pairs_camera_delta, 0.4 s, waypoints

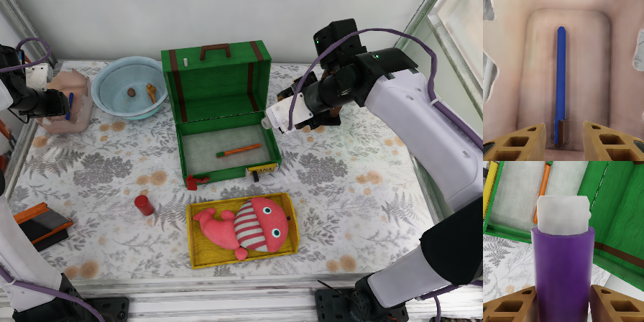R 105 -111 625, -42 10 90, -47 -88 -13, 33. L -508 -147 763, -13 -5 99, 98 -12 13, 26. Camera 702, 6 -48 -88

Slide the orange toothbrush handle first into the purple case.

R: position x=+0 y=+0 z=+0 rotation rx=+0.0 ry=+0.1 rz=+0.0 grip=-10 | L: position x=+55 y=-19 z=-71 rotation rx=+2.4 ry=+6.0 rz=+9.5 grip=+1
